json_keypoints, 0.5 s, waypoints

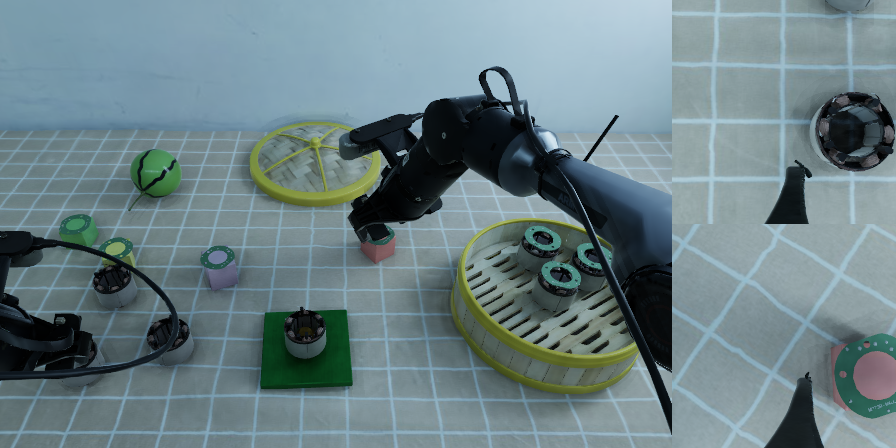R 516 -45 68, 39 27 -88, 57 -82 0, 59. L 308 299 83, 48 -1 -88, -1 -100 0, 63. Camera 11 20 514, 75 -1 -67, -1 -100 1
{"right": {"points": [469.3, -77.3, 173.8, 493.3, -12.3, 68.2, 538.3, -77.1, 68.0]}, "left": {"points": [250.5, 299.4, 187.9, 307.9, 257.0, 82.8, 309.0, 340.2, 82.7]}}

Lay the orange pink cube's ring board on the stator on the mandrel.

{"right": {"points": [484.0, -73.7, 148.8, 504.7, -6.7, 43.6, 552.5, -70.8, 42.5]}, "left": {"points": [250.4, 299.4, 187.8, 307.8, 256.7, 82.7, 308.9, 340.4, 82.7]}}
